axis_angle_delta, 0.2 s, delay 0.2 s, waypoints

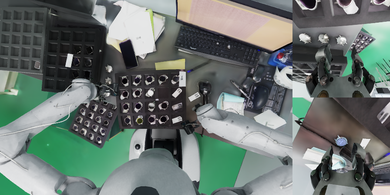R 259 -222 32, 0 0 -100, 83 56 0, 59. L 368 316 62, 0 0 -100, -100 0 0, 59. Camera 346 -75 991, -1 15 -99, -1 -99 -15

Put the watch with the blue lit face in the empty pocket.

right position: 0.0 0.0 0.1; rotation: -0.72 -0.23 -0.66 0.4; gripper: 5.9
left position: -0.1 0.0 0.7; rotation: -0.67 0.06 0.74 0.4; gripper: 6.0
